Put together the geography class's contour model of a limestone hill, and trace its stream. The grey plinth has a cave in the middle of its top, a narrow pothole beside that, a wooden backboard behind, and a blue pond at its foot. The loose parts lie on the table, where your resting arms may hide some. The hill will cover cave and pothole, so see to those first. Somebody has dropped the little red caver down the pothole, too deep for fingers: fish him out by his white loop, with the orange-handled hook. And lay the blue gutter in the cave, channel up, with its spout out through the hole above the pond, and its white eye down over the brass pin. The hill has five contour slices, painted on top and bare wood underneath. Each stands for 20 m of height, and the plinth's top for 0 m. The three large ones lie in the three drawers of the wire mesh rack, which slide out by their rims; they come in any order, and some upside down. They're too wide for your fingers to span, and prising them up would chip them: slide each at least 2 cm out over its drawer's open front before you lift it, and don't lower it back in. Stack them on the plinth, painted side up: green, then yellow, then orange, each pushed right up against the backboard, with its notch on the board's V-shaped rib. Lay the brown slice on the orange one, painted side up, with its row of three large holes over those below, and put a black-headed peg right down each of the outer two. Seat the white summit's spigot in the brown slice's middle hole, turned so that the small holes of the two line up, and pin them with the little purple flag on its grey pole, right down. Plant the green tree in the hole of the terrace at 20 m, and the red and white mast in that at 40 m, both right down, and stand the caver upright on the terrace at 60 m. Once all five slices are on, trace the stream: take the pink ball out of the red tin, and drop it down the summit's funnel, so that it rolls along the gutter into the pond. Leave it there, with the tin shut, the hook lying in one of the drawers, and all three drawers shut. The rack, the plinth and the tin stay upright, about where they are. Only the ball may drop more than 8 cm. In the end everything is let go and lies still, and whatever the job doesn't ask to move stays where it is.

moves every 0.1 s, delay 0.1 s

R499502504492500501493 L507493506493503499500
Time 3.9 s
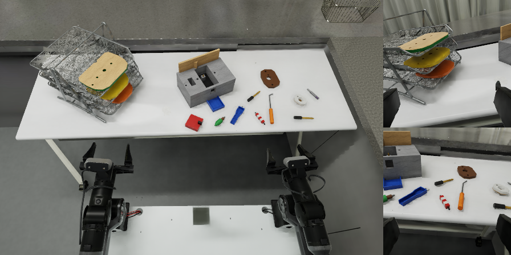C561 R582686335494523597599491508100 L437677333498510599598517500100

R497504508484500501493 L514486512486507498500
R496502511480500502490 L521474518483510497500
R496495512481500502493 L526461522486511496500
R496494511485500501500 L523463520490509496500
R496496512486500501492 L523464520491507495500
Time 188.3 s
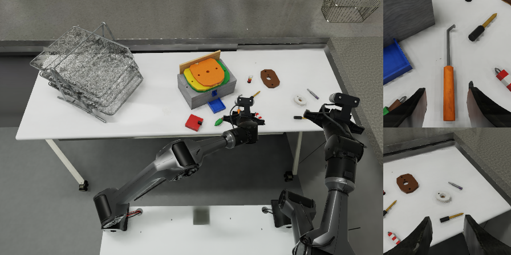C561 R610654354532547582593499464032 L555710384509567574599500488044

hold
L500510505500500500496
L500517509
L499521512500499500500
L500515509
L502511507
L503509506
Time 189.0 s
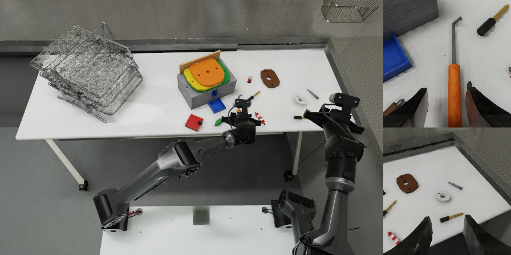C561 R610654354532547582593499464032 L553717387506568573600502490041

L504508506
L503507505
L503506505
L503506504
L503506505
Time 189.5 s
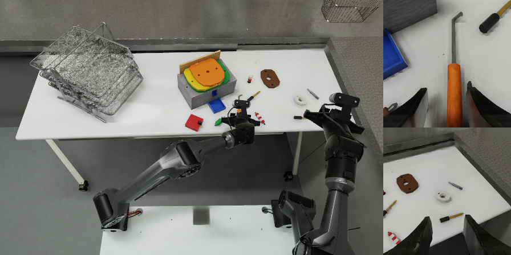C561 R610654354532547582593499464032 L554721389506568573600501490041

L503506505
L502503503
L502500502
L503498501
L502498501
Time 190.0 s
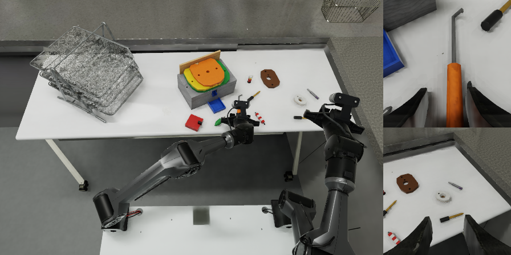C561 R610654354532547582593499464032 L554723390507567574600501490041

L502498501
L502499501
L502498500
hold
L501499500500500500466
L501499500500500500466
L500499500500500500482
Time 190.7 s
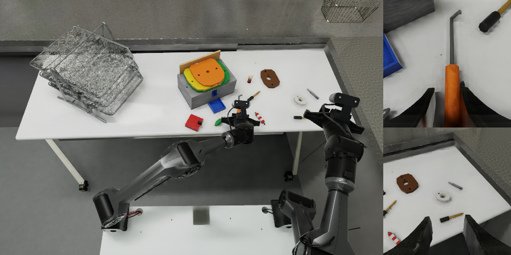C561 R610654354532547582593499464032 L555722390507567574599500490020

L499501499500500501493
L499501499500500501493
L499501499500500501493
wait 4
L498487500
L498473499
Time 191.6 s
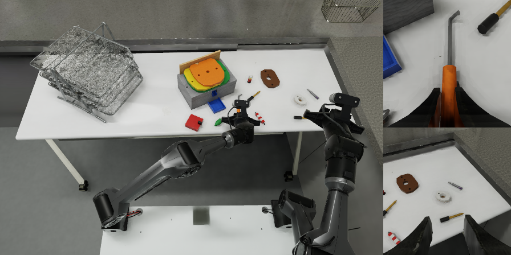C561 R610654354532547582593499464032 L555722390508567574599500489015

L491465492497502502490
L486460486495504504490
R485500502500494500500 L479464480493506505490
R469500503500488500500 L474472479491506506490
R468501502499487500500 L478482483492505505490
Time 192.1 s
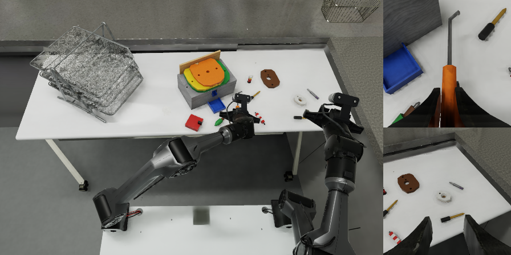C561 R608654354530547583594499467032 L549709385507571570598507484015

R464503500499485500500 L477484484492505504490
R461503499498484500500 L474484482492506504490
R466504499498486500500 L478488485493505502490
R464505498498485500500 L478487487493505501490
R462504498499484500500 L475486486493505500490
